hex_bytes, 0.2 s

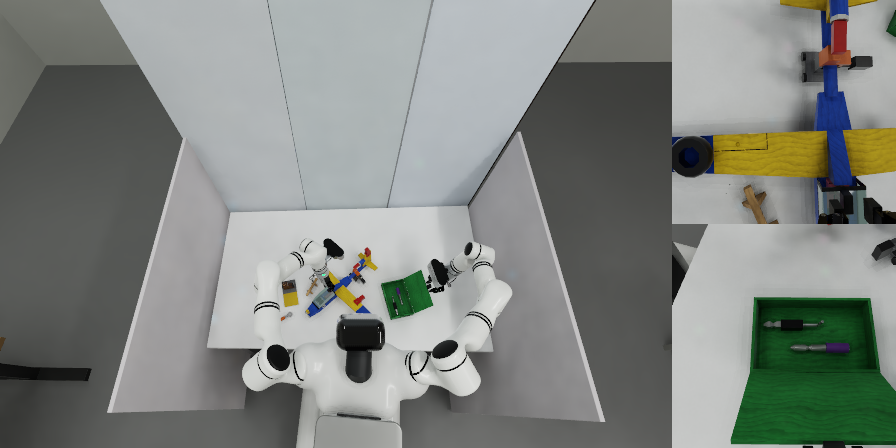R 362 1406 437, -25 97 -5, -21 0 98, 30. L -60 1410 435, 12 98 -13, 65 -18 -74, 23. Camera 1522, -2 89 46, 100 2 0

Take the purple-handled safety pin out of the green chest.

8048027A98008008008138008008008008008009D0
